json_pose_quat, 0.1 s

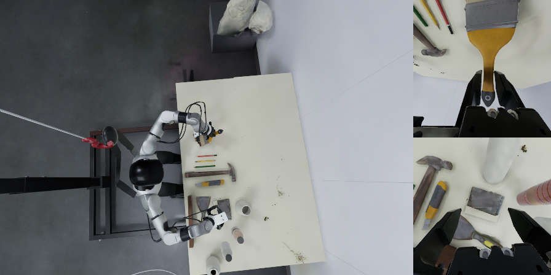R 344 -252 118, 53 18 -83, 31 -95 0, 82. L 368 203 122, 51 -12 -85, 5 99 -11, 21. Camera 283 -45 1360, 3 18 -98, 99 -11 1
{"right": {"position": [0.344, -0.252, 0.118], "rotation": [0.047, -0.944, -0.150, -0.290], "gripper": 0.082}, "left": {"position": [0.368, 0.203, 0.122], "rotation": [0.263, 0.011, 0.963, -0.059], "gripper": 0.021}}

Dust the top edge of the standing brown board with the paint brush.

{"right": {"rotation": [0.047, -0.944, -0.151, -0.289]}, "left": {"position": [0.377, 0.203, 0.141], "rotation": [0.258, 0.005, 0.964, -0.065], "gripper": 0.000}}
